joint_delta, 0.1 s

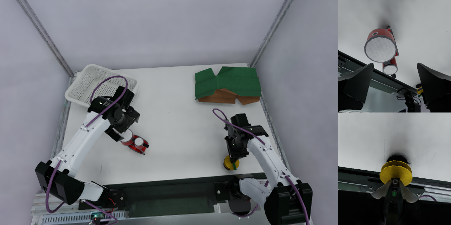R joints 4 63 43 -65 -1 -1, 136 -298 75, 6 2 -100, 8 -100 -1, 17. L joints -28 86 86 -76 -12 -76, 265 171 191, 28 8 -96, 74 -65 16, 91. Camera -85 13 959, 48 -3 -88, -6 -100 0

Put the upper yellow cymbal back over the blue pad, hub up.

R495504498524501500483 L528524519424517458501
